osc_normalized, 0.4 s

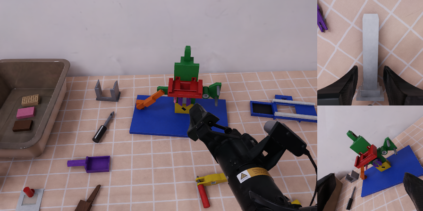R 325 -81 157, 95 19 -23, -2 -73 -69, 100. L 257 435 33, -11 12 -99, 79 62 -1, 38. Camera 14 18 543, 68 2 -73, -1 -100 -3

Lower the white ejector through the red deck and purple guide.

[0.000, 0.000, 0.000, 0.000, 0.000, 0.000, -1.00, -0.009, 0.006, -0.065, -0.002, -0.007, 0.004, 0.25]
